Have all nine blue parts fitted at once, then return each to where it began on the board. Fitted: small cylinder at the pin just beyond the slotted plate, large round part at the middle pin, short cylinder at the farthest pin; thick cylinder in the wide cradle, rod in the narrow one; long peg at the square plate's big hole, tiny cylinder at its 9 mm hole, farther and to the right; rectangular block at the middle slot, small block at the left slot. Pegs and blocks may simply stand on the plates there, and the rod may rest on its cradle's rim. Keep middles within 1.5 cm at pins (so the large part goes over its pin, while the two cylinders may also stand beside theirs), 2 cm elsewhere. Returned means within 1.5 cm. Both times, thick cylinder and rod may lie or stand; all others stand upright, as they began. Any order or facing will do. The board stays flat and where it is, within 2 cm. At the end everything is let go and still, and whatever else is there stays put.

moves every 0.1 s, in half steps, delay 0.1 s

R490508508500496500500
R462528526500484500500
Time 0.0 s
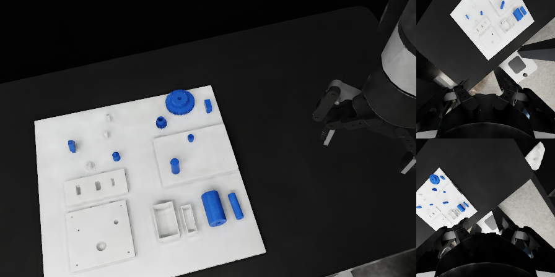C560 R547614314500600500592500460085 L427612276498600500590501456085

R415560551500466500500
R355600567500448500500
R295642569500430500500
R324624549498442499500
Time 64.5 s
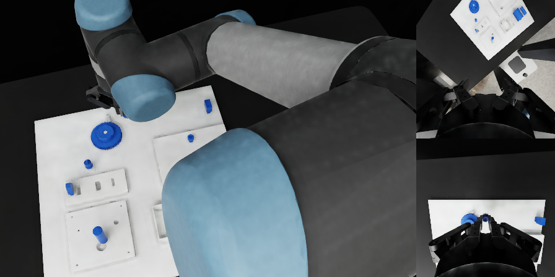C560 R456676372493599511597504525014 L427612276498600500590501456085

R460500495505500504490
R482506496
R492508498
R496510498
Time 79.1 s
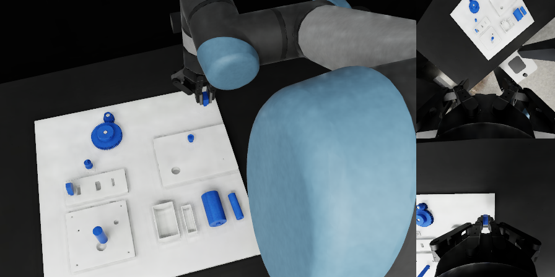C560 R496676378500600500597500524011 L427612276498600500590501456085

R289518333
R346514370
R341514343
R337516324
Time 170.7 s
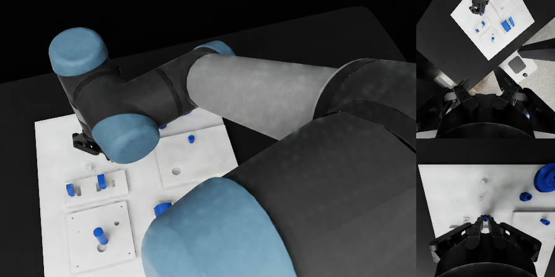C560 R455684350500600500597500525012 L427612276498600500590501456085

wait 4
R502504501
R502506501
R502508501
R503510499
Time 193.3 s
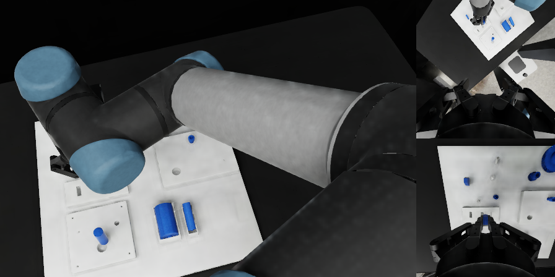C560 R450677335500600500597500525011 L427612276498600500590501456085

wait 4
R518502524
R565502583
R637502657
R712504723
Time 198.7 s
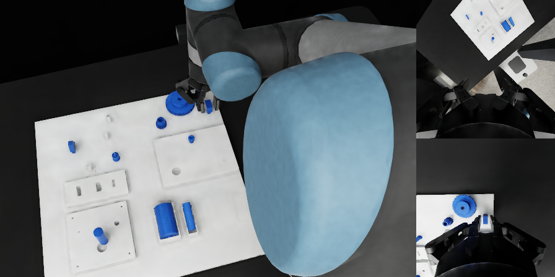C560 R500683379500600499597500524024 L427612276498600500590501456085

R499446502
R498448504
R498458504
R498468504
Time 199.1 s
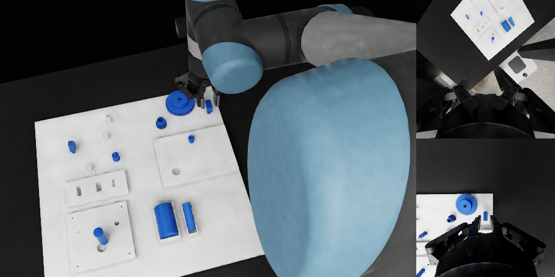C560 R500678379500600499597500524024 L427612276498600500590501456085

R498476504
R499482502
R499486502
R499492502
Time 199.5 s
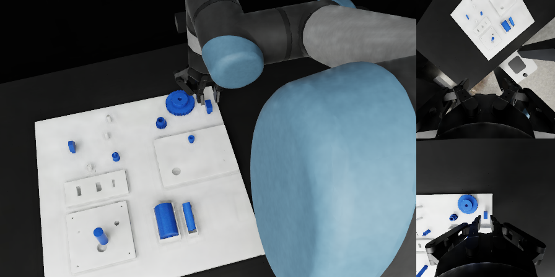C560 R500676379500600499597500524024 L427612276498600500590501456085

hold
hold
hold
R500504500
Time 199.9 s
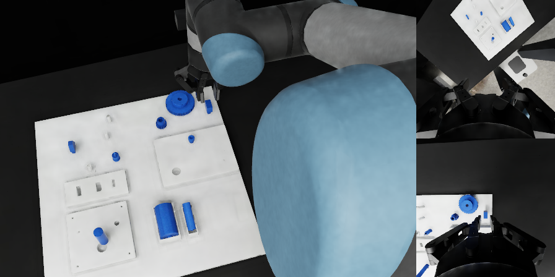C560 R500675380500600500597500524024 L427612276498600500590501456085

R500504500
hold
R500504500
R500504500
R501504498
R501504498
R495502487
R481500454506500501500
R464496406513500501500
R448488351521500503500
R441484299527500504500
R444482258531500505500
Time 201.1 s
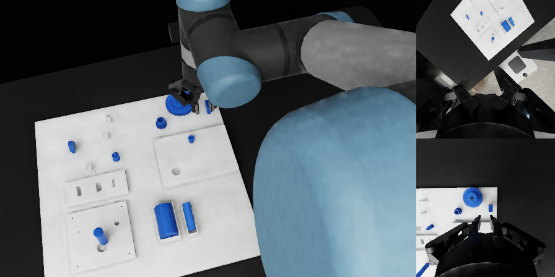C560 R496675370500600504597499524024 L427612276498600500590501456085

R460484304524500505500
R472486293525500507500
R485490297524500509500
R493492305523500508500
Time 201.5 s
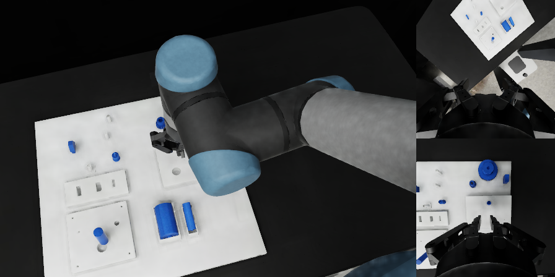C560 R491673345498599515597499524024 L427612276498600500590501456085

R499494339518500508500
R501496388513500506500
R500496432509498504500
R501496463
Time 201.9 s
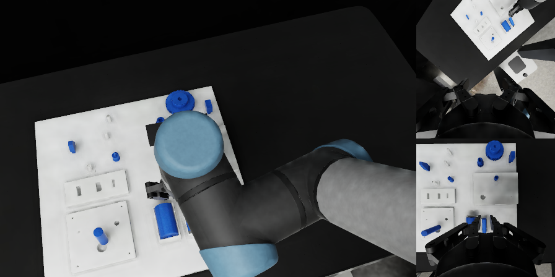C560 R490673325495597523597500523024 L427612276498600500590501456085

R499496482
R500496491
R498496495
R499496497
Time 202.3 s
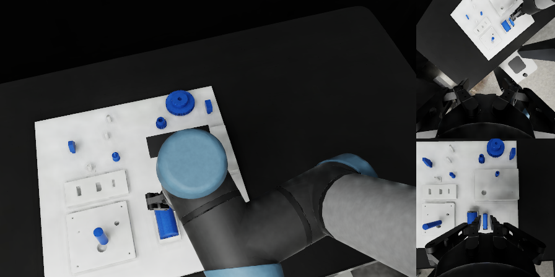C560 R491673322494597524597500524024 L427612276498600500590501456085

hold
hold
hold
hold
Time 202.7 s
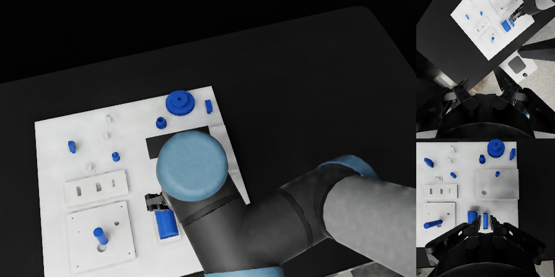C560 R490673322494597525597500524024 L427612276498600500590501456085

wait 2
R500520500
R501556498
R501574498
R502568496
R502550496
R502530496
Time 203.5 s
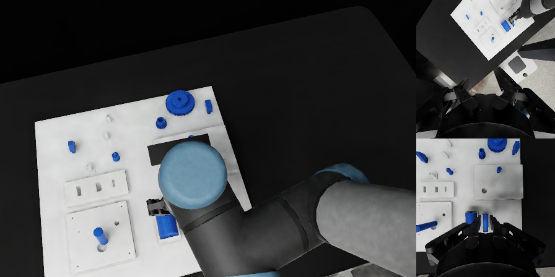C560 R490679322494597525597500524024 L427612276498600500590501456085

R502518496
R501510498
R501506498
hold
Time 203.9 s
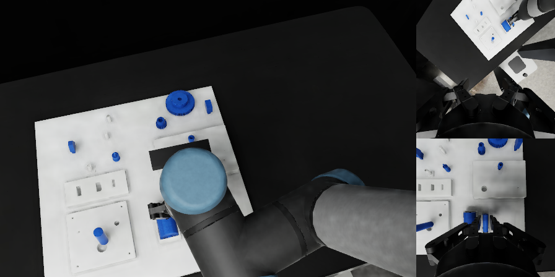C560 R491682322494597525597500524024 L427612276498600500590501456085

hold
hold
hold
hold
R500498500500498500476
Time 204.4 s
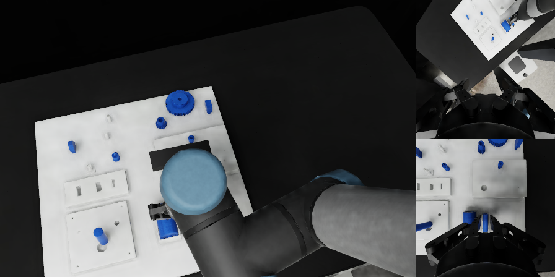C560 R491682321494597524597500524024 L427612276498600500590501456085

R500498500500498500476
R499498502500498500476
hold
R499498502500500500484
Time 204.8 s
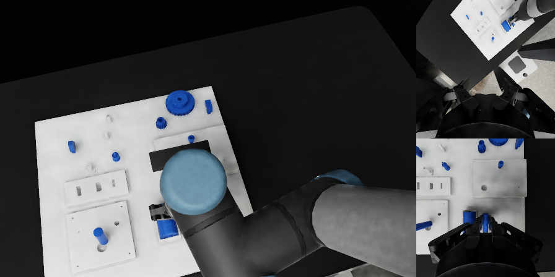C560 R491682321494597524597500525015 L427612276498600500590501456085

R499498502500500500487
R499498502500500500487
R499498502500500500487
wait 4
R500488500
R500476500
R500466500
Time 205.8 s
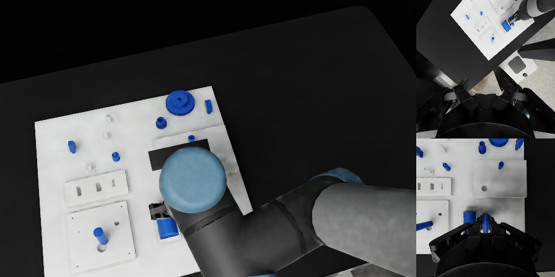C560 R491681321494597524597500525014 L427612276498600500590501456085

R500458500
R501454498
R501460498
R501472498
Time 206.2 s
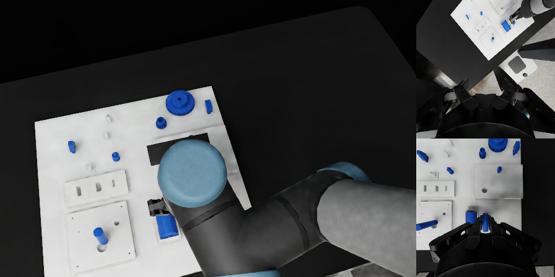C560 R491677321494597524597500525014 L427612276498600500590501456085

R500482500
R500490500
R500496500
hold
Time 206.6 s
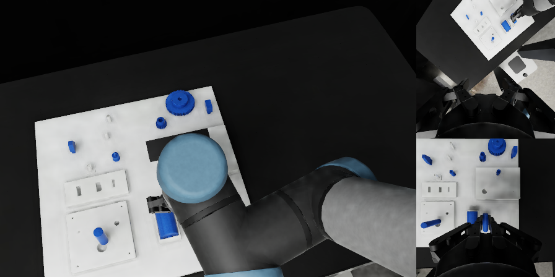C560 R491674321494597524597500525014 L427612276498600500590501456085

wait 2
R513506506496500498490
R545522516485496493490
R585542530473494487490
R622556536460490486490
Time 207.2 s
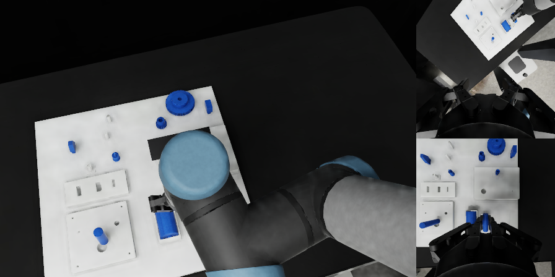C560 R492675322495597522597499526014 L427612276498600500590501456085

R638562535455488488490
R624554526459490492490
R589538517471494496490
R556524508481496498490
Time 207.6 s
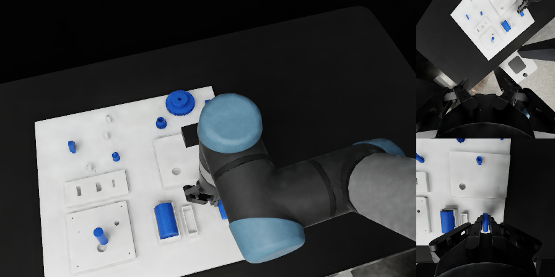C560 R507681326499600506595499530014 L427612276498600500590501456085

R530516503489498499490
R515510500
R507508499
R504506500
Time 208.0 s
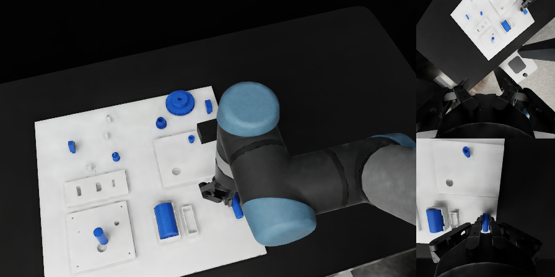C560 R512683327500600501595500531014 L427612276498600500590501456085

R503504499
hold
hold
hold
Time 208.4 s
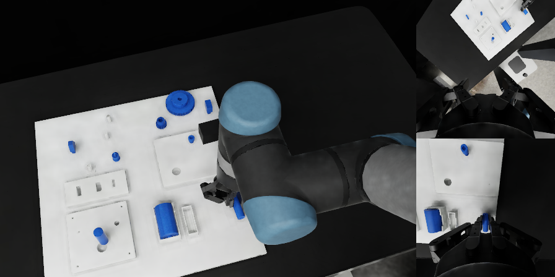C560 R512683327500600500595500531014 L427612276498600500590501456085

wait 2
R497504501
R497506501
R497508501
R497508501
R498506499
R498504499
R498502499500500500527
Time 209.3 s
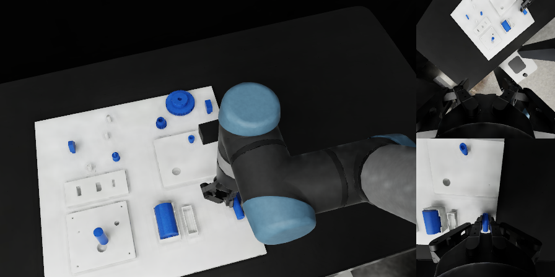C560 R512684327500600500595500531014 L427612276498600500590501456085

R499502497500500500527
R499502497500500500527
R499502497500500500527
R499502497500500500524
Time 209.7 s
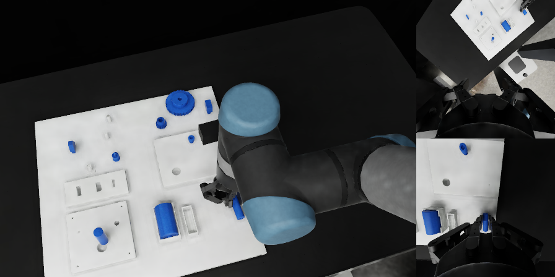C560 R512684327500600500595500531024 L427612276498600500590501456085

R498500499500500500509
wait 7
R502488501
R502476501
R502464501
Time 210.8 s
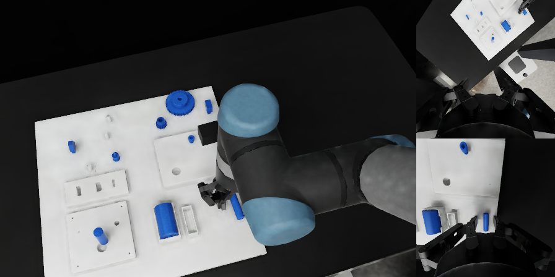C560 R512684327500600499595500531041 L427612276498600500590501456085

R501456503
R501450503
R501448503
R501460503
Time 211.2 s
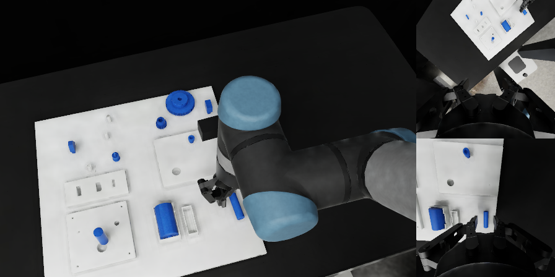C560 R512680327500600499595500531041 L427612276498600500590501456085

R501470503
R501482503
R501488503
R501492503
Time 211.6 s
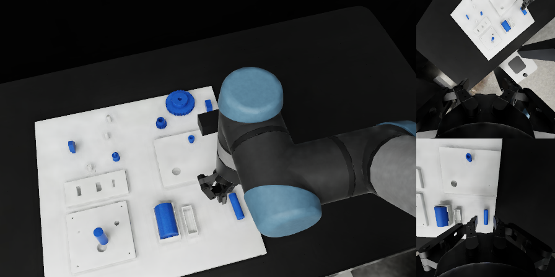C560 R512677327500600499595500531041 L427612276498600500590501456085

R501494503
R501496503
hold
hold
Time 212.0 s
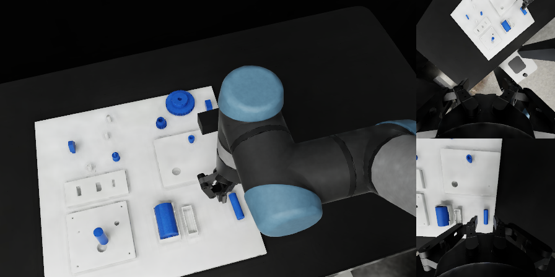C560 R512676327500600499595500531041 L427612276498600500590501456085

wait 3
R482500496
R436500486500504500500
R376502467500506500500
R323506445500510500500
R301508426498510499500
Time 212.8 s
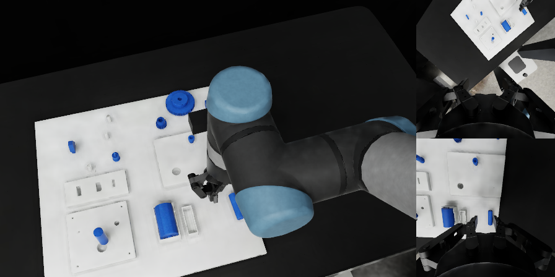C560 R506675326500600500595500530041 L427612276498600500590501456085

R322510427498508499500
R371508441498506499500
R420508459
R457506474
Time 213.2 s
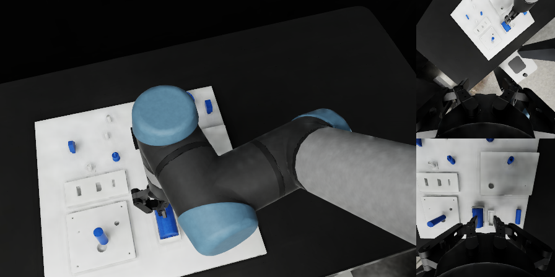C560 R485676319499600500596500527041 L427612276498600500590501456085

R479506484
R489506491
R494506493
R498506495
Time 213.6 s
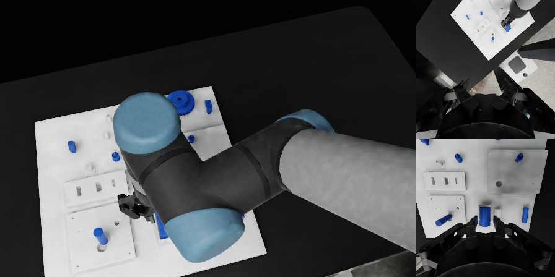C560 R481676317499600500597500526041 L427612276498600500590501456085

R500504496
hold
hold
hold
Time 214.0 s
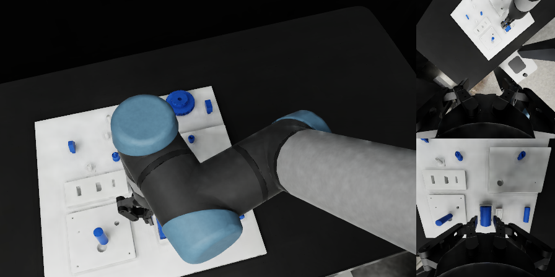C560 R481676316500600500597500526041 L427612276498600500590501456085

hold
R502510501
R500530500
R500540500
R500536500
R500526500
R500516500
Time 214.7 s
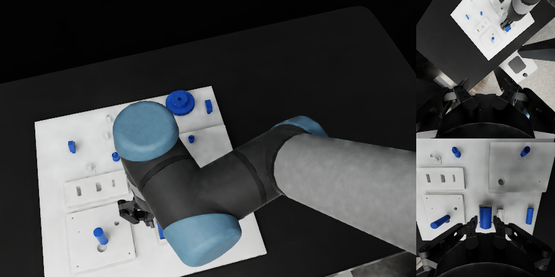C560 R481680316500600500597500526041 L427612276498600500590501456085

R500508500
hold
hold
hold
